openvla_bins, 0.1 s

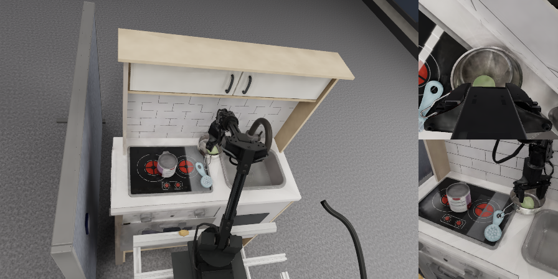R 17 18 1043, -25 59 77, 60 -52 60, 46. Camera 848, 24 -60 -77

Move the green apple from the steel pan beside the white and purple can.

127 130 131 128 128 128 229
